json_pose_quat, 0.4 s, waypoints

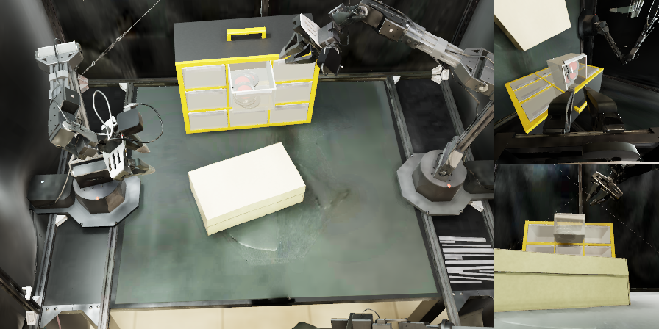R 168 -34 365, 1 74 -68, 1 68 74, 24. L -58 303 268, 15 -69 -71, 97 23 -1, 61. Camera -747 101 1264, 56 -3 -83, -4 -100 0
{"right": {"position": [0.168, -0.034, 0.365], "rotation": [0.004, 0.008, 0.915, 0.403], "gripper": 0.024}, "left": {"position": [-0.058, 0.303, 0.268], "rotation": [0.296, 0.573, 0.725, -0.242], "gripper": 0.061}}

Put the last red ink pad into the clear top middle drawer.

{"right": {"position": [0.173, -0.042, 0.366], "rotation": [0.010, 0.030, 0.911, 0.411]}, "left": {"rotation": [0.295, 0.572, 0.726, -0.241]}}
